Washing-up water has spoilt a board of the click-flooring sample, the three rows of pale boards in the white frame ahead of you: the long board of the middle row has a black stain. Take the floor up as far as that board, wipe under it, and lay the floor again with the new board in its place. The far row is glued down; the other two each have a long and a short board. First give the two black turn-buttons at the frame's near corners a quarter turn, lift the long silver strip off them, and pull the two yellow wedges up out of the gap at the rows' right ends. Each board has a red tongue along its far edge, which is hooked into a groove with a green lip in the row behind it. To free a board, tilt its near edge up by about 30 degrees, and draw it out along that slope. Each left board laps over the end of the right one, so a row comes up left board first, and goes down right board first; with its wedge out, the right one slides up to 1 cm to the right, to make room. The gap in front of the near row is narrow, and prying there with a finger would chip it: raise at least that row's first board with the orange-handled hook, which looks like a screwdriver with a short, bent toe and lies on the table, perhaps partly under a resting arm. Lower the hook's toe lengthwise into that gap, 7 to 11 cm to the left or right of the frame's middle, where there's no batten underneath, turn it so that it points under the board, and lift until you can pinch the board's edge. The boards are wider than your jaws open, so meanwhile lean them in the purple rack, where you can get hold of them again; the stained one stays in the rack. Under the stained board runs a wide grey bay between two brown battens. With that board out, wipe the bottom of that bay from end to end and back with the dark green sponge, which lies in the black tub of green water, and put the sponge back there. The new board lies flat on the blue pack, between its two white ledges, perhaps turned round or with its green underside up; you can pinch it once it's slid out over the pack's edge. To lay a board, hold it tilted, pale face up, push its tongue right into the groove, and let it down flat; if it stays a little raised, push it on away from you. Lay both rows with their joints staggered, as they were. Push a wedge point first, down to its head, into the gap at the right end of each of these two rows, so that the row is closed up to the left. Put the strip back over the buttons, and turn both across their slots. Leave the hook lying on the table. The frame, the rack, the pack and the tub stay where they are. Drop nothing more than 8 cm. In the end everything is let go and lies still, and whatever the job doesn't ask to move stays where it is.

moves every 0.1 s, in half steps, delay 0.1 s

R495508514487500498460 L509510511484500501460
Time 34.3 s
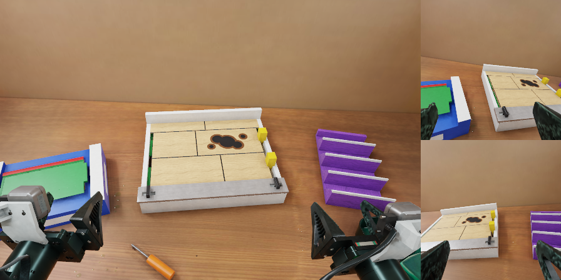C544 R555602316484501599598515516094 L445603319514506599597479487093

R490518527472498494460 L516520522470500503460
R489516539463498490462 L520518530461498506463
R489494542468500489480 L514490535465492507481
R490486545471500489491 L513482539468490506491
R492490546471500489500 L511490540466490505500
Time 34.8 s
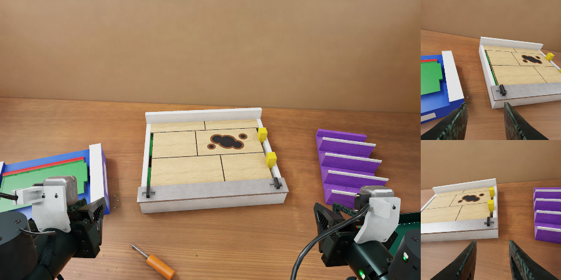C544 R553610321482529594598516514036 L451612323517534592597480489036

R492494546469500488500 L512494541466490505500
R490494547469500488500 L514492542466490505500
R489492549469500488500 L518488543468492504500
R490492552469500488500 L520488544468492504500
R488496551469500488500 L523490546469494502500
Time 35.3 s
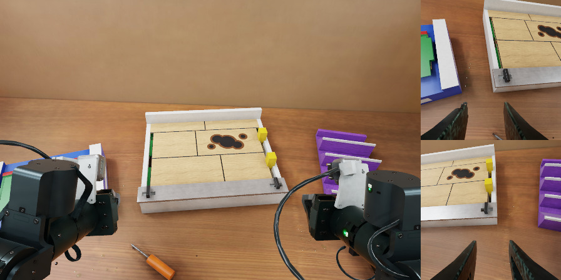C544 R551616328484555582599513511036 L454618328513562578599483497036

R488492553471498489500 L525490548469494502500
R487496555471498489500 L526492549469494502500
R487498555469498488500 L528496550466494503500
R484500553469498488500 L530498551466496503500
R484500555469498488500 L532500551467496501500
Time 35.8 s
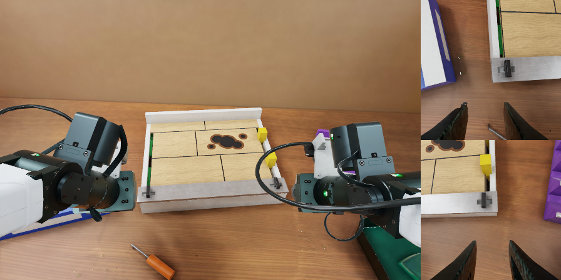C544 R549622337488581557599509508036 L459624334506587549599490505036

R484500555468496489500 L535500550467498501500
R486504557468496489500 L536502549466498500500
R483504557470496490500 L538506550466498500500
R483506557471496489500 L541508549464498499500
R485500544483496493500 L533502539480498498500
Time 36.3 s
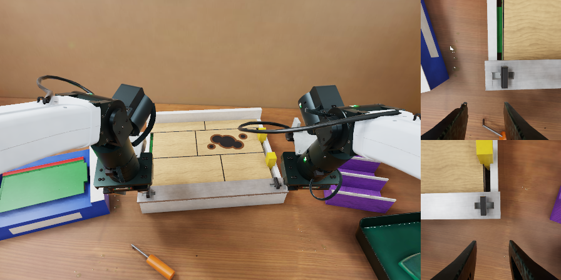C544 R547626344492594532600506508036 L462627340501597522600498508036

R488500541486496492500 L532502538484498495500
R489500536483496493500 L528500530480498498500
R488504541481496491500 L529504536480498498500
R489504532490496493500 L524506528488498496500
R490502527492496494500 L519498521
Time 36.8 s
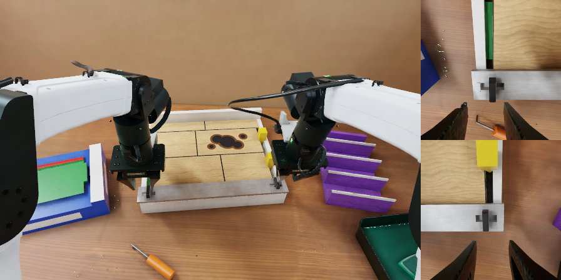C544 R545628350496599512600503508036 L466631345498600500600502509036

R491498523492496494500 L515492516
R490502527492496494500 L514492515
R491506526489496495500 L513494512
R491506526487496493500 L512494511
R492504524492496494500 L509496509
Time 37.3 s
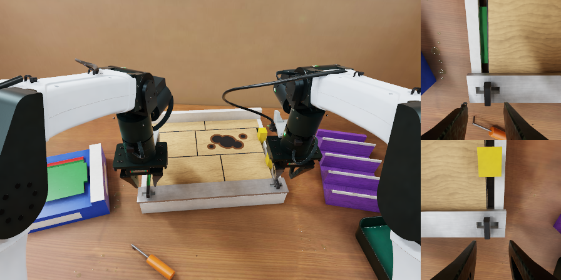C544 R544629353498600502600502509036 L467630346499600499600501510036

R493500520 L506498505
R493498513
R495496511
R493498510
R495498511
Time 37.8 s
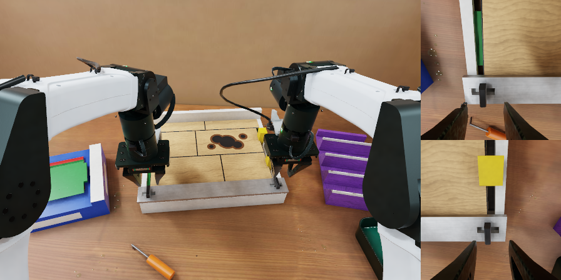C544 R544630354499600499600501509036 L468630347500600500599500510036

R495498506
hold
hold
hold
hold
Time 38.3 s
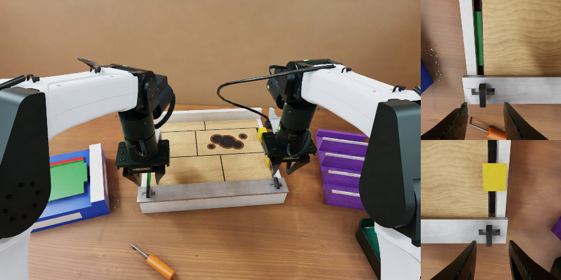C544 R543630356500600500599500510036 L468630347500600500599500510036

hold
R500512497 L500512497
R499522494502500501500 L501526496
R500522490 L500526493
R500524483 L497534480
R499520487 L495538479494498501500
R499520487 L495538479
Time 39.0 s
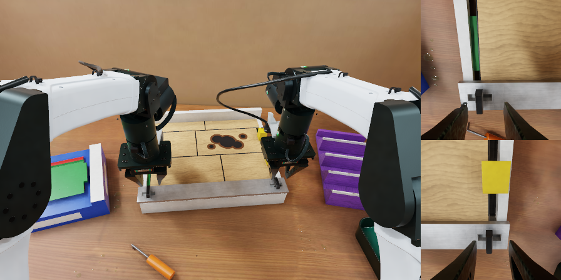C544 R543633355501600500599499511036 L469632348501600502600499510036

R501514488 L495532479
R501512488 L495530479
R501512488 L497530480
R499512487 L497530480
R499512487503500502500 L497530480
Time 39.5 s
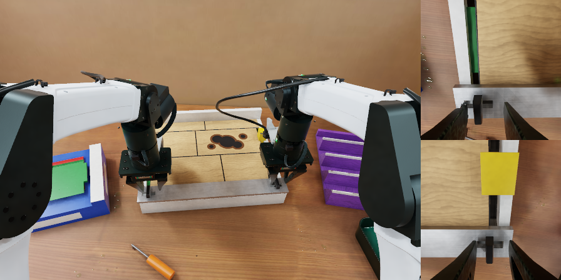C544 R543636355501600499599499511036 L469635347501600502599499511036

R500504490 L497526480
R501498488 L496522482
R501498488 L495518484
R501500488 L495518484
R501498488 L495518484
R501498488 L495516484
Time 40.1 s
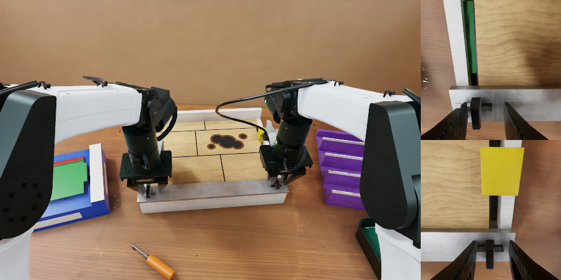C544 R543638354500600500599500511036 L469637346501600502599499511036

R500498490 L495512486
R500498493 L495512486
R499498494 L495512486
R499498494 L495512486
L495512486
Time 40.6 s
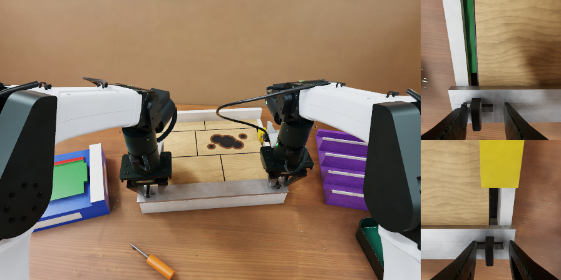C544 R543638353500600501599500511036 L469638346501600502599499511036

L495512486
L495512486
R500498500500502500471 L495512486494500501471
R500498500500502500471 L495512486494500501471
R499498502500500500487 L499512487496500499487
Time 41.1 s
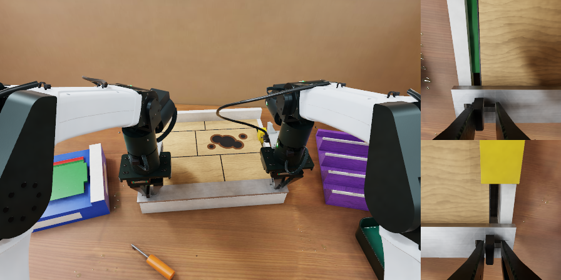C544 R543638353500600501599500511019 L469638346500600502599500511020

R505500504 L511512488496502495500
R504500505 L511512488496502495500
R504498505 L511512488496502495500
R505500504501464498500 L511512488496538495500
R504500505502428497500 L511512488497574498500
R504498505502398497500 L511512488497606498500
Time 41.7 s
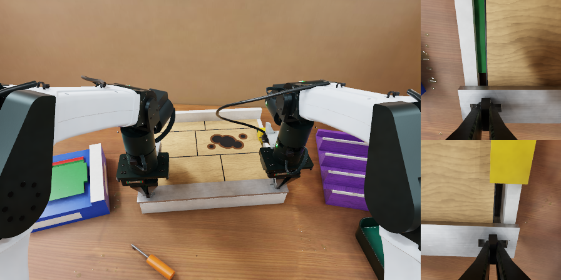C544 R542638353499600500598501518008 L467638346498600501600502505008

R503500502501382496500 L511512488497624498500
R502498504502374497500 L511512488497634498500
R501498506502368497500 L511512488497638498500
R502500504502366497500 L511512488497642500500
R502500504502364497500 L510512490497642500500
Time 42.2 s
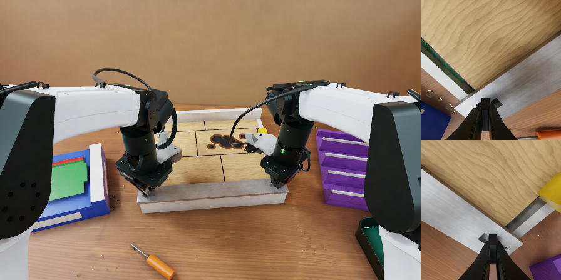C544 R542638353499600501569500572008 L468638346499600501584502446008

R502500504501370496500 L508512489497636500500
R500498503501376496500 L508512489497630500500
R500498503502412497500 L510512490498594499500
R500498503501446498500 L509512491497560498500
R500500503501472498500 L507512490497532498500
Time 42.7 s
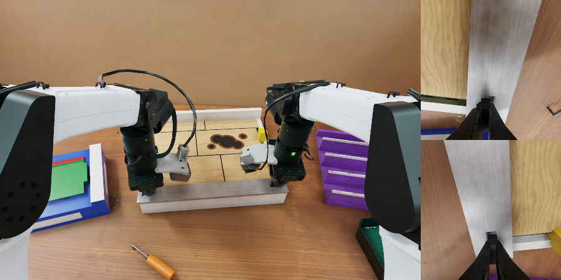C544 R542638353499600502499498600008 L468638346499600501522501402008

R500500503501484498500 L509512491497518498500
R500500503500490500500 L509512491497512498500
L509512491497510498500
L509512491497508498500
L509512491497506498500
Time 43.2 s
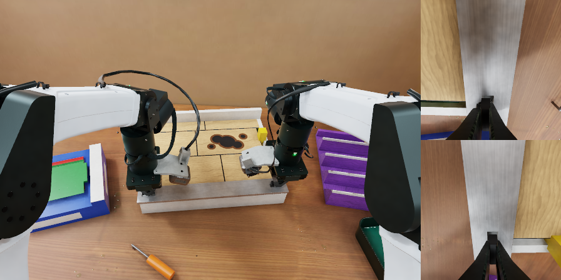C544 R542638353499600502489498599008 L468638346499600501514501401008

L509512491497506498500
L509512491497506498500
L505508494500506497500
L502502497501506498500
L500500497503506500500
L497496500504504501500
R500498503500502500540 L497496500504504501540
R500498503500502500540 L497496500504504501540
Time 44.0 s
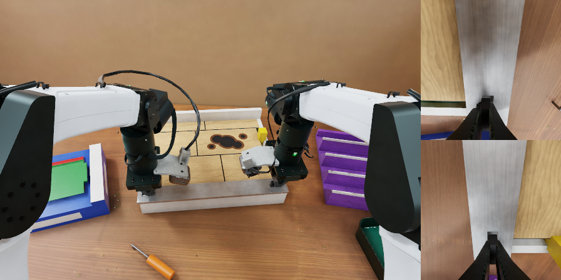C544 R542638353499600502489498599017 L468638346499600502513502401017

R500502500500502500530 L496496492500504500530
R499506494498502499510 L495498489499504502510
R499506494497502500505 L495498489499504502505
R501506496 L497496490
R499506494 L497496490
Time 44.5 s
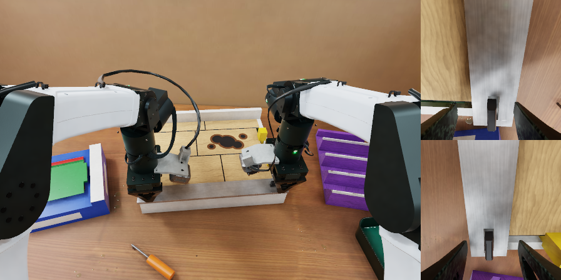C544 R543637354500600503489497599056 L468638347499600503513503401056

R499506494 L496496495
R498510496 L496494505
R498516496 L495498506502500501500
R497518498 L494502505
R498516496 L495500506
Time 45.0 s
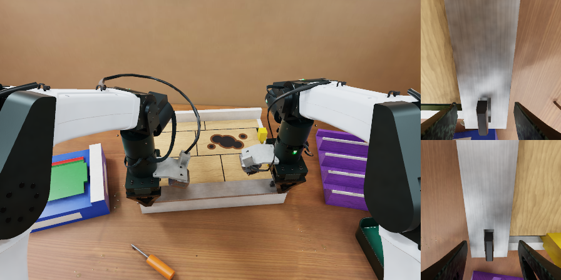C544 R543637354500600502490498599056 L467639345498600501511501401056

R498512496 L495500506
R498510496 L494500505
R498510496 L494500505
R498510496 L495500506
R498508496 L495500506
R497506498 L498500506
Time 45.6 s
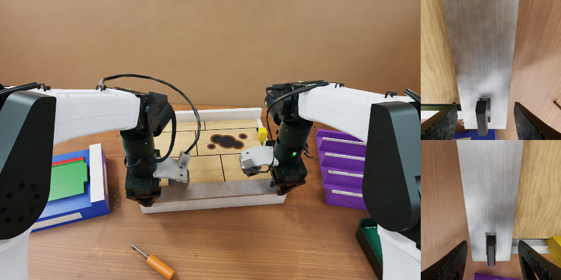C544 R543639353500600501490499600056 L467639345498600501511501401056

L499500504
hold
hold
hold
hold
hold
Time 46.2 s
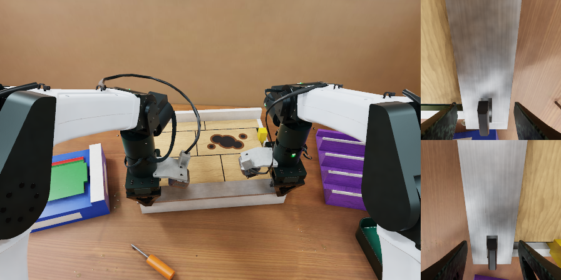C544 R542639353500600501490499599056 L467639345498600502511502401056

hold
L499500504
L499498509502500501500
R500500500499498502477 L499498509502500501477
R500500500499498502477 L500500507502500501477
R500500500499498502489 L500500507503498500489
R500498500499498502492 L500498507503498500492
R500498500500498500492 L500500507503500500492
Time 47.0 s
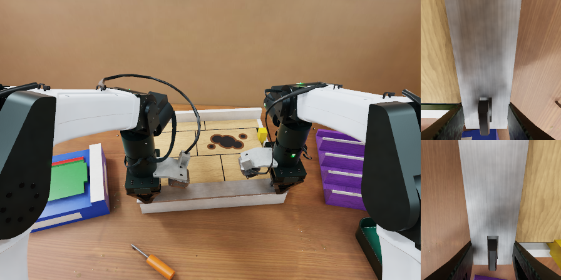C544 R542639353500600501490499599042 L467639345498600502511502401042

R500498503500500500492 L500500507503500500492
R500494503 L501494508
R499488504503500502490 L501488508506500499490
R500484507 L502484511506500499490
R500480507506500502490 L502478511508500499490
R500480507506500502490 L502480511508500499490
R500480507 L502480511507500497490
R500480507 L502480511507500497490
R500480507506500502490 L502480511508500499490
R500480507506500502490 L502480511508500499490
R498480506506500502490 L502480511507500497490
R498480506 L502480511507500497490
R498480506 L502480511507500497490
R498480506 L503480510507500497490
R499482504 L503482510507500497490
R499482504 L501482508507498497490
R499484504 L503484507
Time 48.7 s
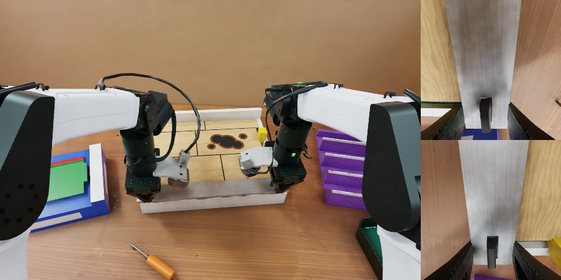C544 R542639353500600502490498599042 L467639346498600502511503401042

R499486504 L503486507
R499486504 L503488507
R499486504 L503488507
R499486504 L503490507
R499494504 L501498506
